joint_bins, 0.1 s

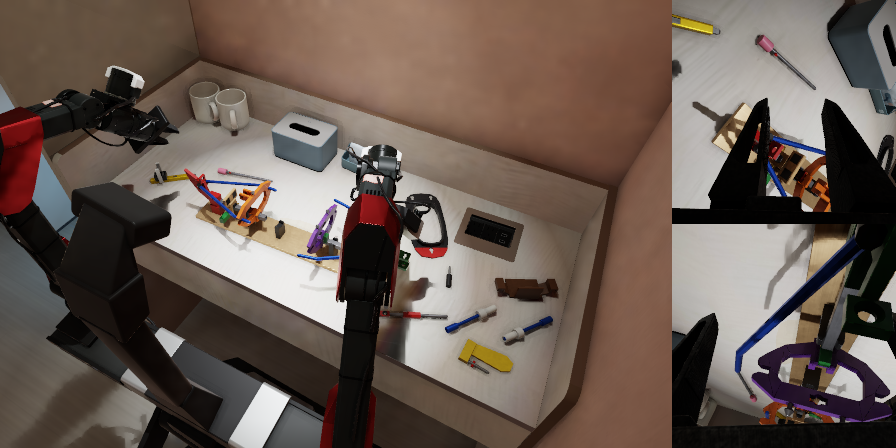R joints 22 130 -123 66 7 102, 404 -143 107, 25 22 -94, -94 -16 -29, 99. L joints 0 91 -73 31 -3 -57, 346 343 199, 70 4 -71, 62 -52 59, 30. Camera -192 -428 854, 57 35 -74, 52 -85 0

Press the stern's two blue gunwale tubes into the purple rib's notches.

128 131 124 132 128 128 255 128 128 128 128 128 128 75
